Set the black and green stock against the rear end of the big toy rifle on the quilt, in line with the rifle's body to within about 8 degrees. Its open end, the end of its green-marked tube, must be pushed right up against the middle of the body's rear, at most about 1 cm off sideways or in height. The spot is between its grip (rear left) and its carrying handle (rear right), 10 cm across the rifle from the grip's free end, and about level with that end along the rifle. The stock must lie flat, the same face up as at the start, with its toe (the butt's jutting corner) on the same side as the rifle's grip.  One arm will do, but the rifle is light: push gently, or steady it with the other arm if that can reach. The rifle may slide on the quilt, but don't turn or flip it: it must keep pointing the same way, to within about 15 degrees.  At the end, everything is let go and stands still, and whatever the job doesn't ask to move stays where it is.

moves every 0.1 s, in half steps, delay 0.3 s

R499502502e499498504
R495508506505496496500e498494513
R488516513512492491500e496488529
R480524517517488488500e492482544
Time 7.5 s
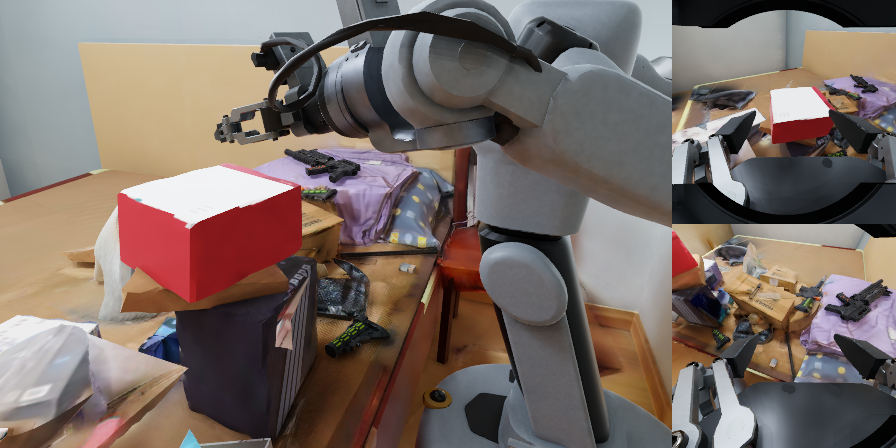C522 R570559596419559504505499600099e695530532 L472526397438530572576498565099e601540340

R473528522521486486500e488478556
R467534528526482482500e482472567
R458540529532476481500e474468578
R448542529536470479500e465464586
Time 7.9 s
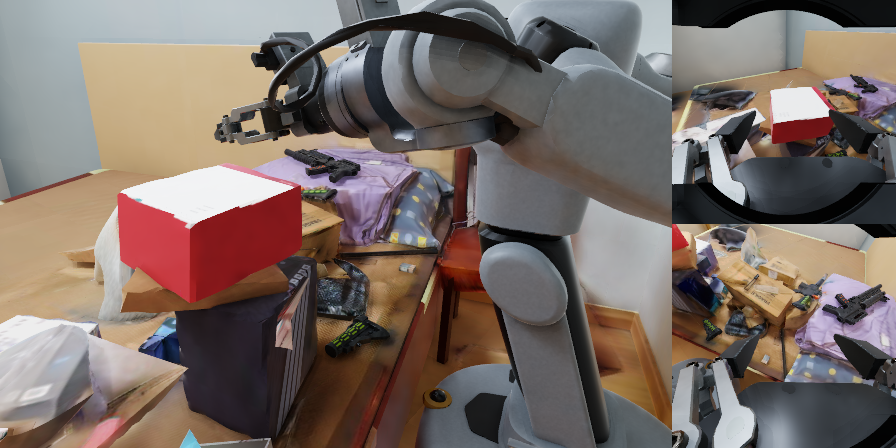C522 R567562599423564506498489599099e693528539 L472526397438530572576498565099e601540340

R441544525538466476500e453460595
R427546520541460479500e443458599
R416548512544454478500e430460600
R409552501544448478500e417460600
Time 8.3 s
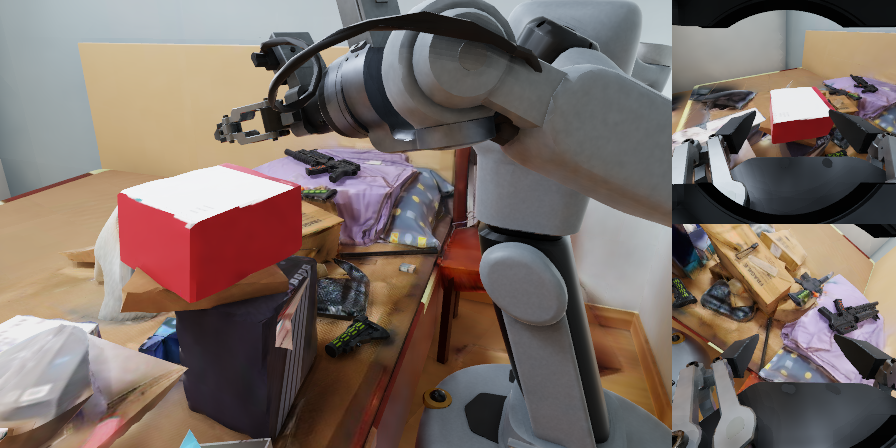C522 R557569606432572510477466591099e687521554 L472526397438530572576498565099e601540340

R398552486546442479500e404462598
R393560472547438481500e391464591
R386562449545432484500e379468584
R386570429543426483500e366474574
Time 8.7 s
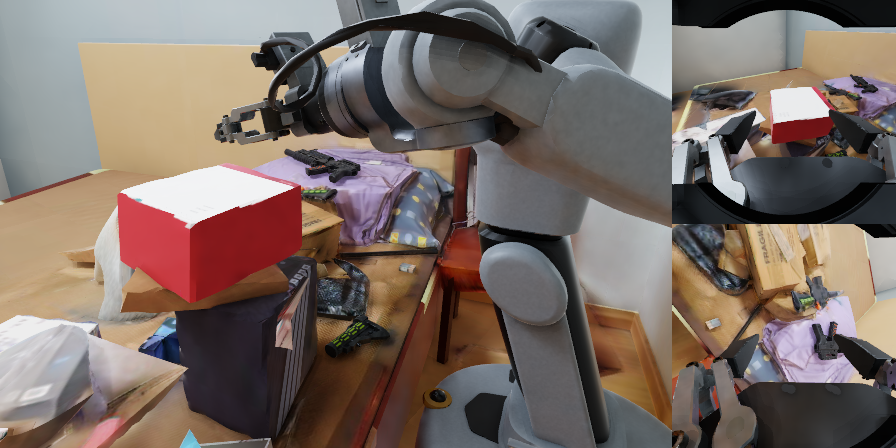C522 R539578608439578513443445561099e672513575 L472526397438530572576498565099e601540340

R386572409544422485500e355482563
R390574387540418487500e347488550
R409586369538416486500e344492535
R421590355535414486500e342502521
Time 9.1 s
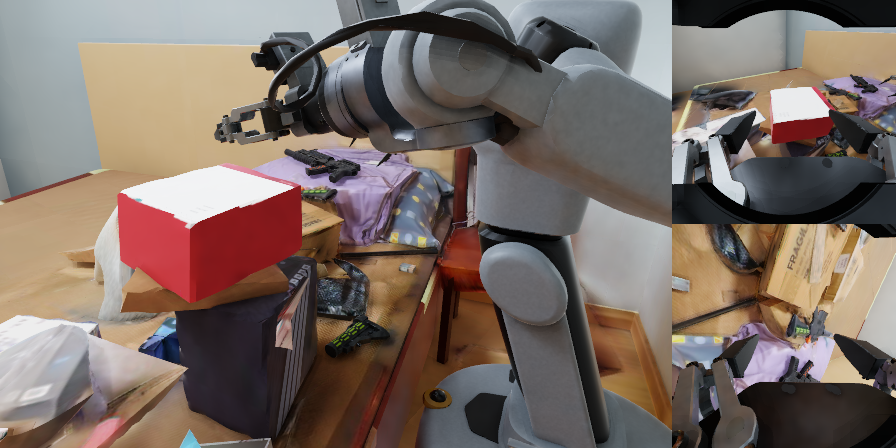C522 R515590597442581510419442504099e646507591 L472526397438530572576498565099e601540340

R442598338532412487500e341508505
R456598332531412488500e342514491
R477600328528414489500e347520477
R492596331527416490500e355526463
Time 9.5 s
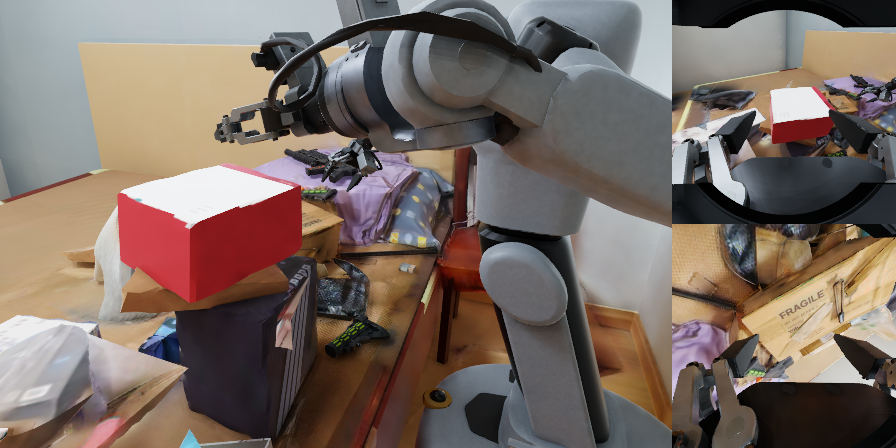C522 R495606569446584499433456440099e614506598 L472526397438530572576498565099e601540340

R510592337527416490500e365528453
R522586344524420491500e375530443
R530578354522426494500e385530436
R534572368521430496500e398530433
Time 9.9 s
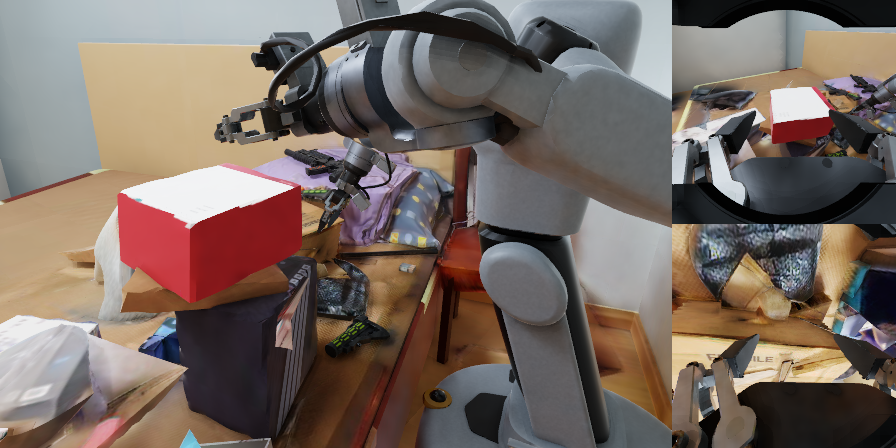C522 R490624534456589486483477404099e583510592 L472526397438530572576498565099e601540340

R539564382520434497500e410530430
R537554395517442498500e423528432
R536546409517450498500e437526435
R532540421514456501500e446522439
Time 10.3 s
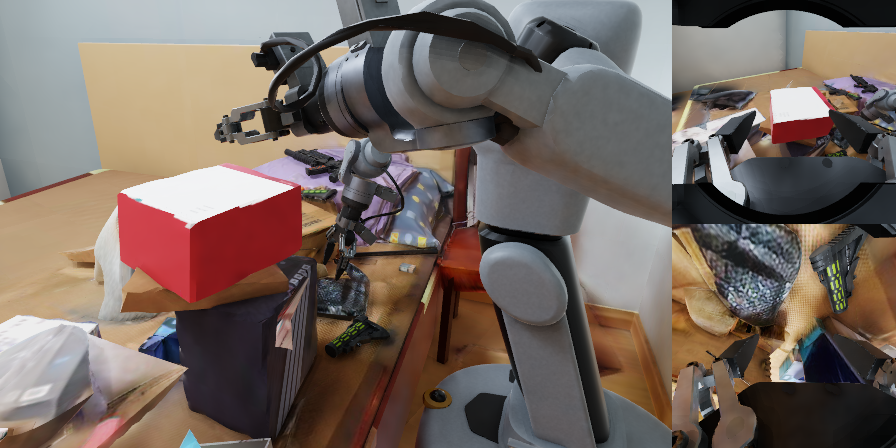C522 R495639505468593481535493407099e561516580 L472526397438530572576498565099e601540340

R528532436512462501500e457518447
R525526454510470500500e469514459
R515518466507478500500e478510469
R510512483504488501500e489506482
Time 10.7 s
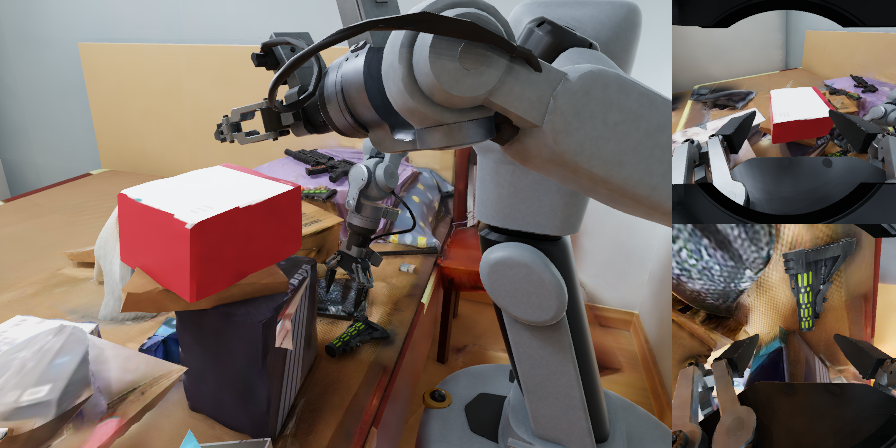C522 R501647486474595481566502425099e548521567 L472526397438530572576498565099e601540340

R505506496e495502494
R503504502
hold
hold
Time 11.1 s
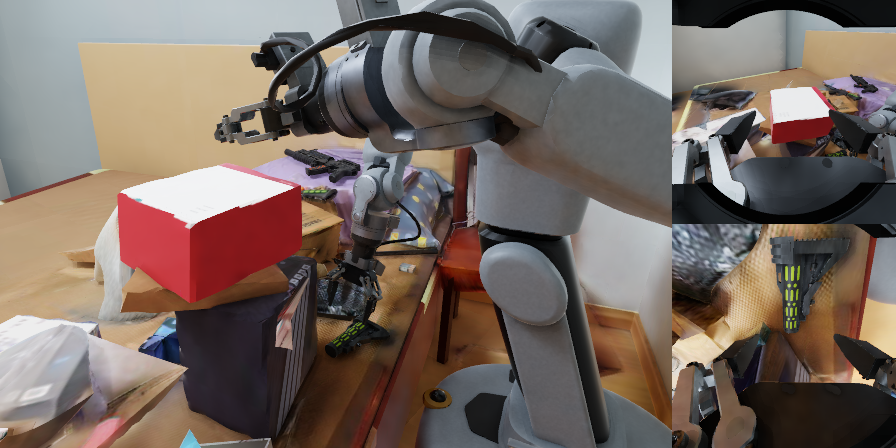C522 R504650480476595481575506434099e544523562 L472526397438530572576498565099e601540340

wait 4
R503512500500500500472
R504522498500500500472
R506546499502500501480e480506470
R504562501502500501495e479514462
R504564508
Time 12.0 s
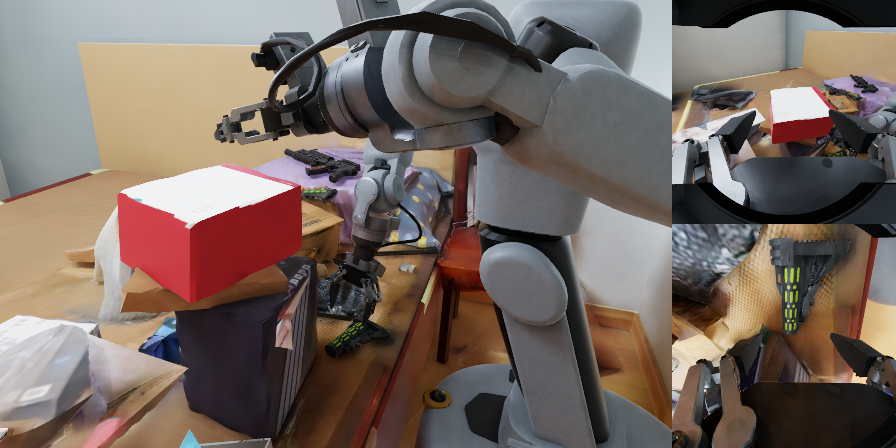C522 R505651480476595481575506435084e543524561 L472526397438530572576498565099e601540340

R501558508
R499542504
R500530503
R496520502
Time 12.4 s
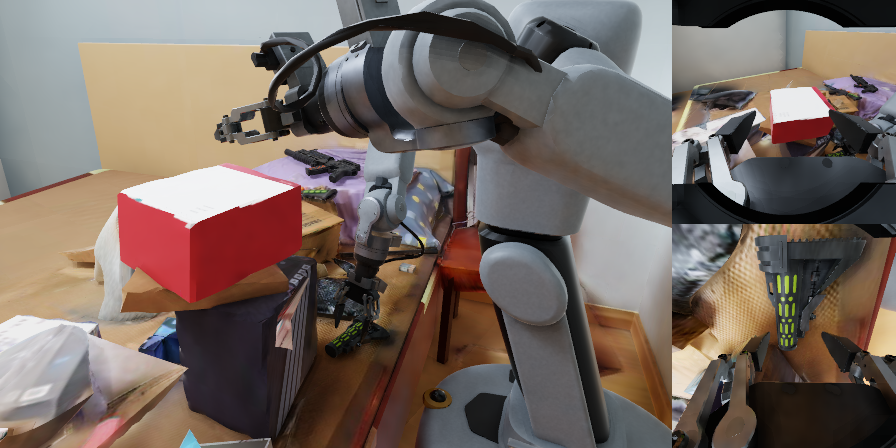C522 R506663479476595482576507435072e541527556 L472526397438530572576498565099e601540340

R499518502
R499510502
R500504500
hold
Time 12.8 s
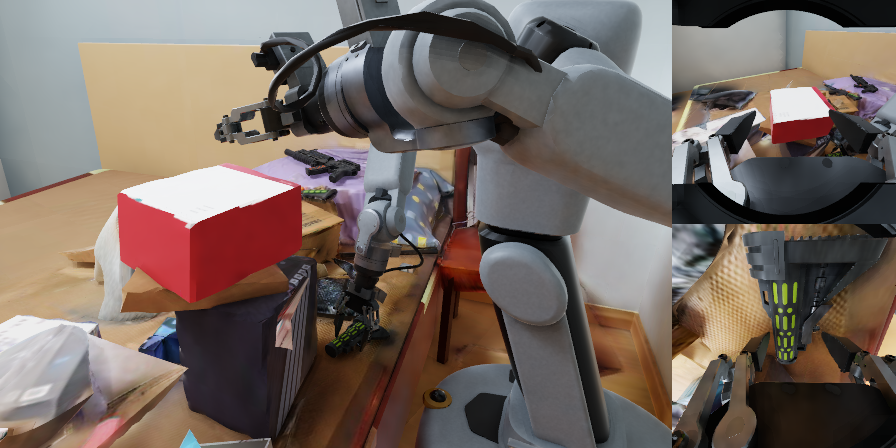C522 R505668479476595482575507435072e541531554 L472526397438530572576498565099e601540340

hold
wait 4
R500500500500500500460
R500500500500500500460
R500500500500500500460
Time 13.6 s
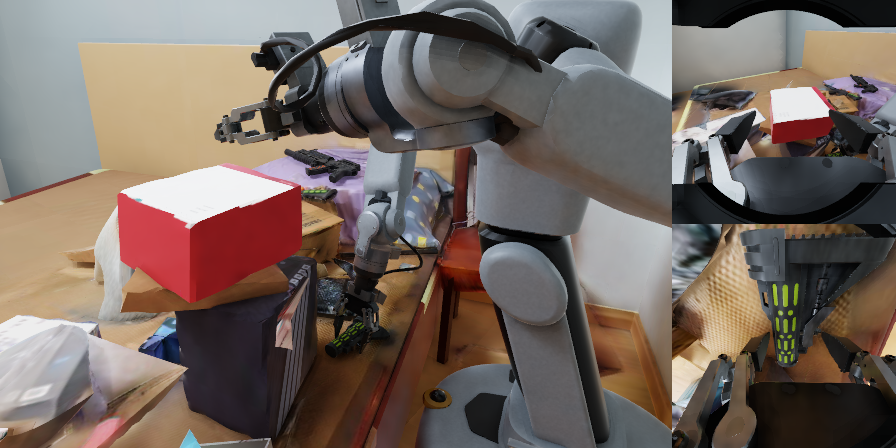C522 R505669479476595482575507435072e541532553 L472526397438530572576498565099e601540340

R500500500500500500460
R500500500500500500460
R500500500500500500460
hold
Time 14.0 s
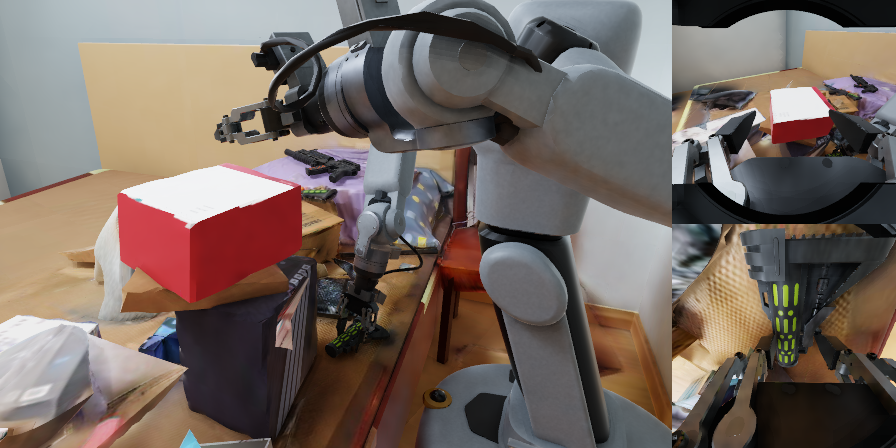C522 R505669479476595482575507435053e541532553 L472526397438530572576498565099e601540340

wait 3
R502492501
R500484503
R500460507
R497442510
R498418523499504502490
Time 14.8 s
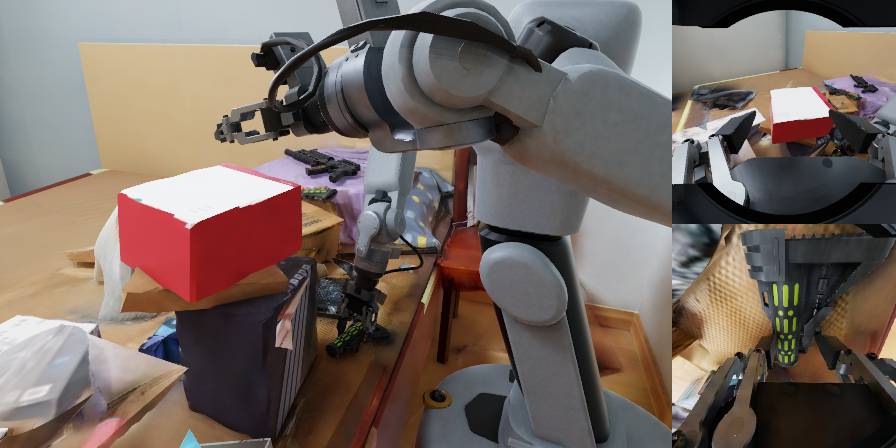C522 R506669480476595482576507435053e541531554 L472526397438530572576498565099e601540340

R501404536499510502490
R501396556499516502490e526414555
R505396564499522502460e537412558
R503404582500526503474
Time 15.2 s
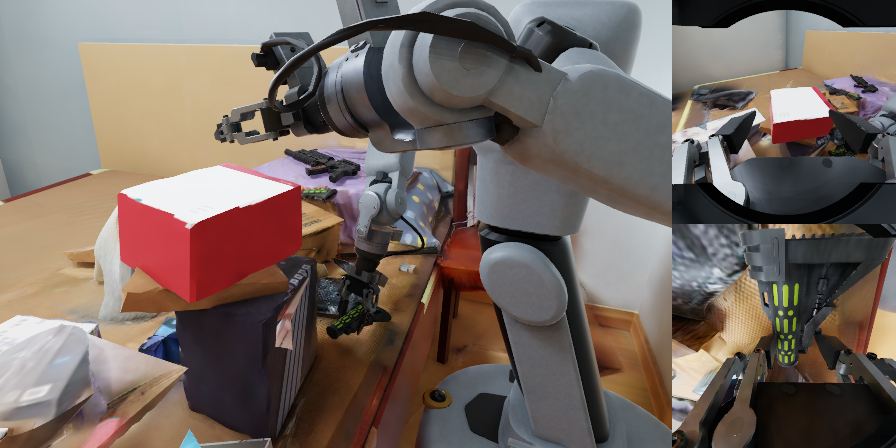C522 R506657484476596483574507433049e543522560 L472526397438530572576498565099e601540340

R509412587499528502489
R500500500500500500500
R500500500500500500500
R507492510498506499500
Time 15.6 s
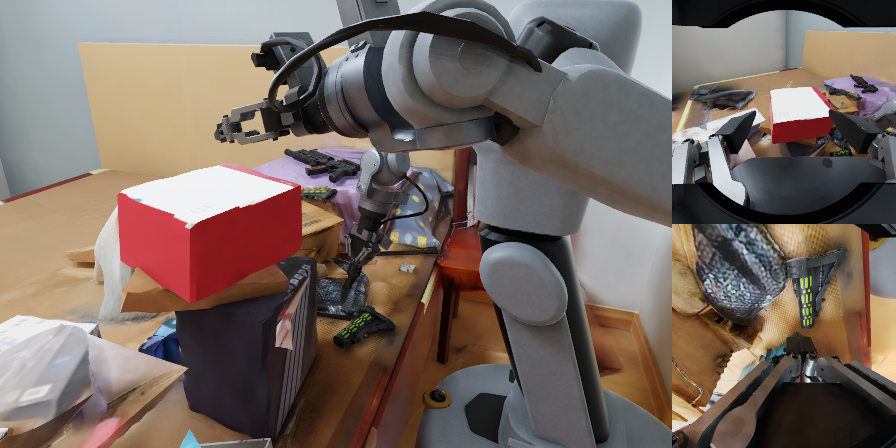C522 R507638500473595488561507421000e550508571 L472526397438530572576498565099e601540340

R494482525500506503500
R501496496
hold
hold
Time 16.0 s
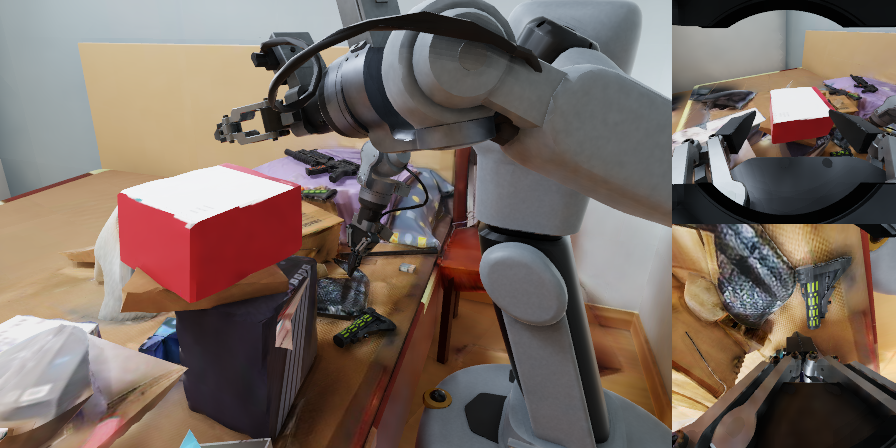C522 R507636503472595489558507419000e553505575 L472526397438530572576498565099e601540340

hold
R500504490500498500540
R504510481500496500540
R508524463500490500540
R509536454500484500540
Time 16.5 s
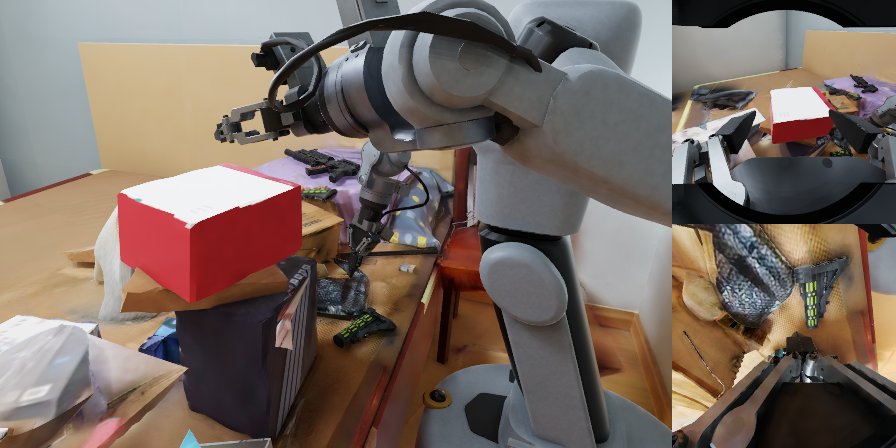C522 R507636502472595488559507419004e553506574 L472526397438530572576498565099e601540340

R511548456498480499531e466526462
R512556464498480499519e469528464
R510562477500484500507
R510566480501486498500
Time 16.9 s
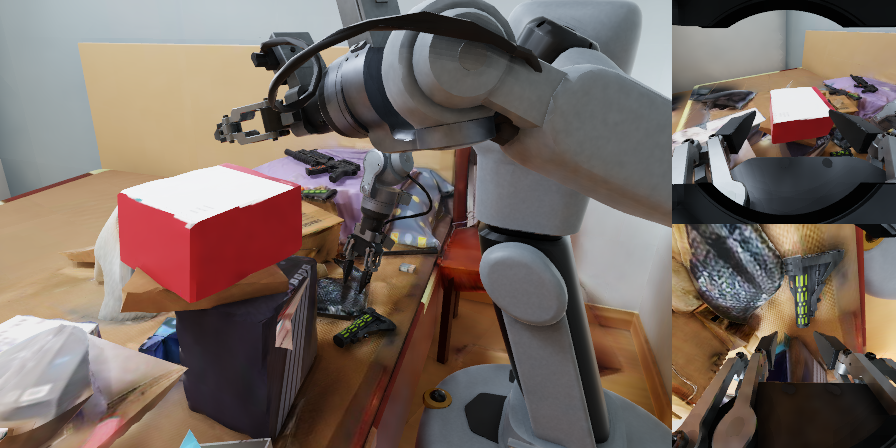C522 R508641494473595485566506425058e549509570 L472526397438530572576498565099e601540340

R508570489501492498500
R504570495
R504566501
R503560502
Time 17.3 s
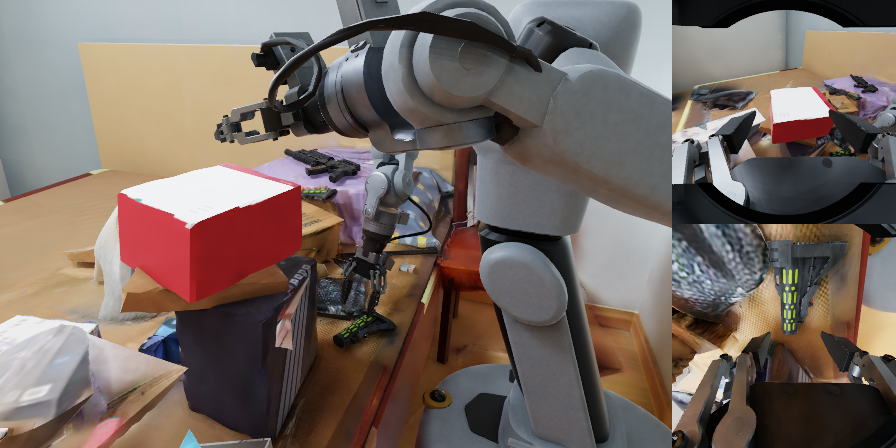C522 R510652488475595481574506433070e544516564 L472526397438530572576498565099e601540340

R502546504
R502536504
R500524503
R502520504
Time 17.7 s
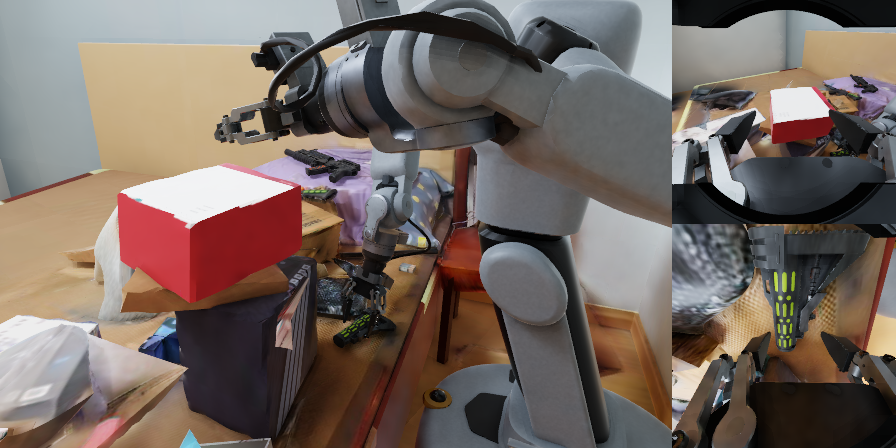C522 R510664487475595481574506433071e543525560 L472526397438530572576498565099e601540340

R502514504
R503508502
R503504500
R502504501
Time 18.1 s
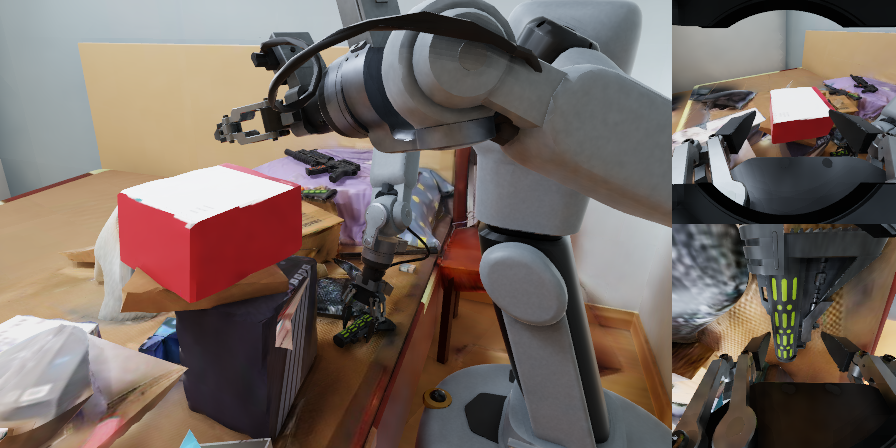C522 R510668487475595481574506433071e543528559 L472526397438530572576498565099e601540340

R503502502
R503502502
hold
hold
hold
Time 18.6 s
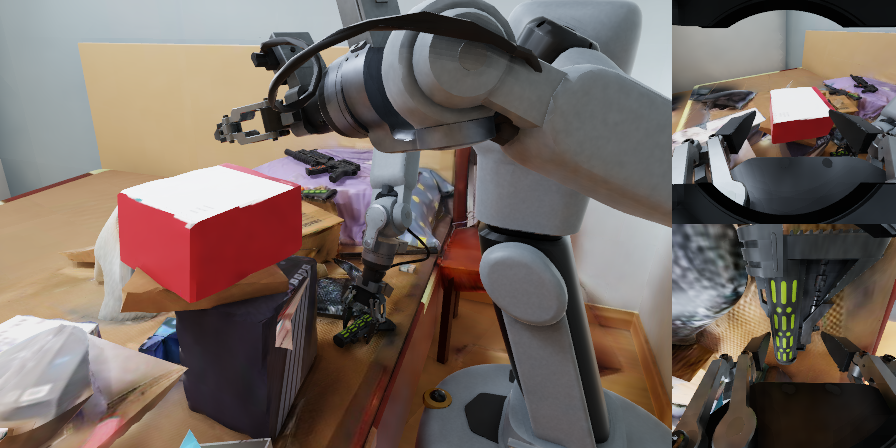C522 R510669487475595481574506433071e543528559 L472526397438530572576498565099e601540340

R500500500500500500460
R500500500500500500460
R500500500500500500460
R500500500500500500460
R500500500500500500460
